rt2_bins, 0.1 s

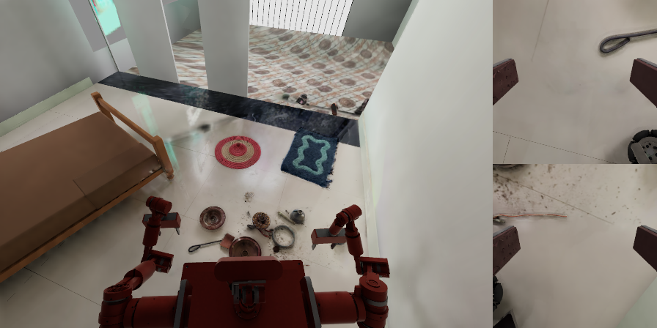R 308 -415 230, -1 -2 -100, 1 -100 2, 94. L 402 400 225, -2 -1 -100, 4 -100 1, 94. Camera -102 21 1324, 67 -4 -74, -3 -100 2

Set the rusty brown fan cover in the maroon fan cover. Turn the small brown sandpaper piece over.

0 128 128 128 128 128 128 0 138 120 120 124 125 133 0
